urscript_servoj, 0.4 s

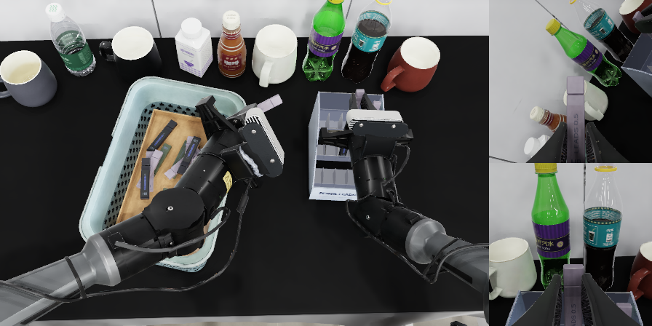R joints 28 86 -33 44 -49 -27, 396 -218 181, 99 -4 -15, -5 -100 -3, 13. L joints -60 89 -69 77 31 -38, 333 -34 261, 82 -45 -36, -56 -46 -69, 13. Camera -5 4 856, 40 -3 -91, -6 -100 1
servoj([0.4880, 1.5044, -0.5734, 0.7692, -0.8468, -0.4634]) # right
rq_move(223) # right
servoj([-1.0551, 1.5500, -1.2045, 1.3459, 0.5356, -0.6564]) # left
rq_move(223) # left

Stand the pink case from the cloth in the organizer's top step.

servoj([0.4814, 1.5678, -0.6045, 0.7500, -0.8998, -0.4479]) # right
rq_move(235) # right
rq_move(236) # left
